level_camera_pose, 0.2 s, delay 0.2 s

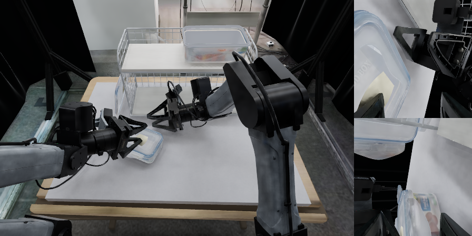R -75 510 441, -98 19 -9, 17 97 17, 53. L -108 482 363, 70 45 55, 35 -89 28, 54. Camera 565, 0 75 66, 100 0 0
R481628360402519491517597517053 L473620341570545555535411528054

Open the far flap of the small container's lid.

R479633348402520496520598498054 L471627338567553552538415537054
